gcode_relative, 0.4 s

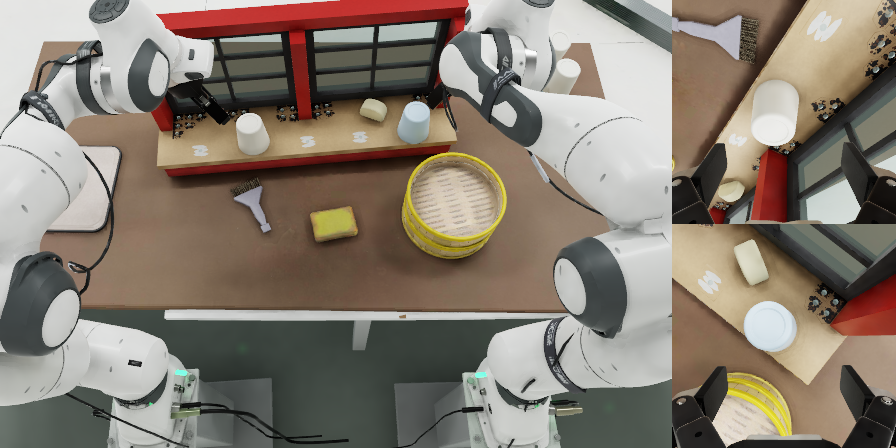R 554 -248 232, 20 23 -95, 69 -72 -3, 88. L 513 245 238, 17 -24 -96, 76 65 -3, 88. Camera -175 -22 1135, 42 1 -91, 0 -100 -1

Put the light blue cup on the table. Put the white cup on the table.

T1 G91 G1 X8.7 Y16.9 Z-41.4 A0.0 B-0.9 C1.2 S87.6
T2 G91 G1 X10.1 Y-20.2 Z-44.1 A0.0 B-0.9 C-2.1 S87.6
